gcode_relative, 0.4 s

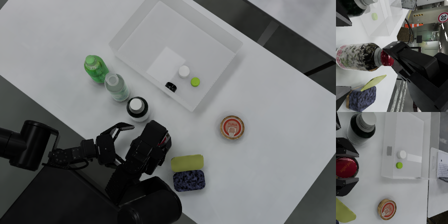R 464 -136 153, 64 4 -77, 7 -100 1, 37. L 415 -94 90, 72 -64 -27, -66 -75 0, 96. Camera 409 -205 1027, 14 11 -98, 61 -80 0

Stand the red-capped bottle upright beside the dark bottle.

T1 G91 G1 X-1.7 Y0.5 Z-3.3 A0.0 B0.0 C0.0 S0.0
T2 G91 G1 X1.3 Y-3.4 Z-0.2 A0.0 B0.0 C-0.7 S96.0
